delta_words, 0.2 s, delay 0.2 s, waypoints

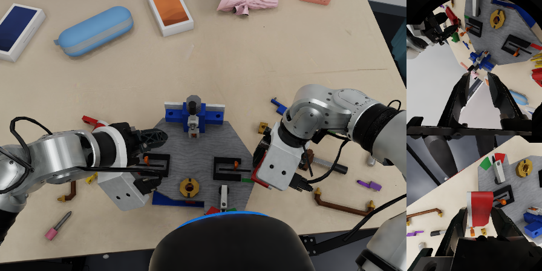R 118 577 233, -24 96 -17, -88 -14 44, 41. L -77 478 242, 54 69 49, -79 62 0, 32. Camera 696, 0 89 46, 100 0 0

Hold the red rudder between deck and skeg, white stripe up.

R left 43 up 32 away 6 tipnear 5 cw 11 tipleft 8 close 41 L down 1 tipaway 0 close 1
